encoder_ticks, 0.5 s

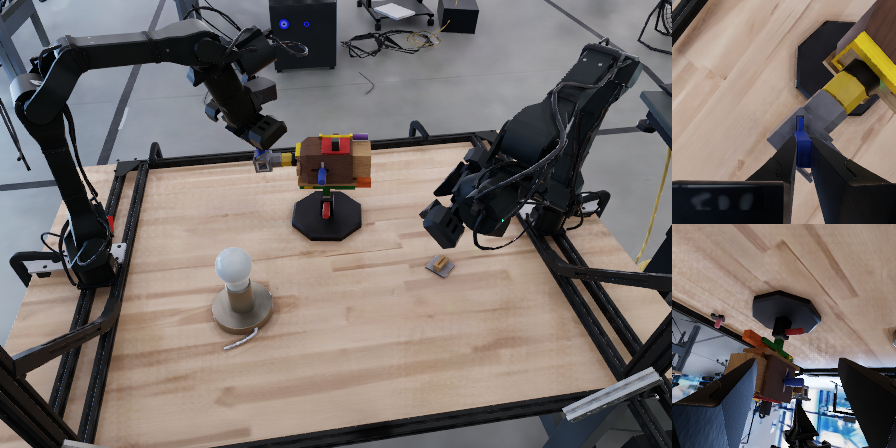R joints 38 92 75 -72 46 -106, -71 -163 190, 58 44 -68, -73 65 -20, 51. L joints 24 93 86 -63 -2 -13, 147 130 195, 16 -29 -94, -81 -59 5, 8. Camera -659 95 726, 72 -11 -69, -15 -99 0
2479,3099,2896,1228,2571,842,51,2316,3104,3031,1326,2029,1898,8

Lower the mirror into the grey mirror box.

2479,3099,2896,1228,2571,842,52,2316,3104,3021,1337,2029,1898,6
